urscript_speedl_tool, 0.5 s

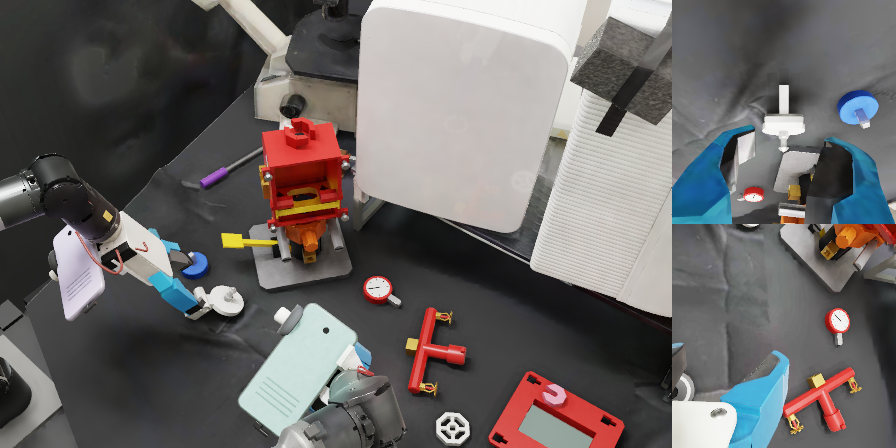R 0 997 532, -14 77 63, 58 -45 68, 77. L -226 1031 707, 33 93 15, -39 -1 92, 54. Camera 1119, 0 78 63, 100 0 0

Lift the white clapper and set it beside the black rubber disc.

speedl(in_tool([-0.063, -0.071, -0.010, 0.04, -0.20, 0.34]), a=5) # right
rq_move(107) # right
speedl(in_tool([0.000, 0.000, 0.000, 0.00, 0.00, 0.00]), a=5) # left
rq_move(152) # left
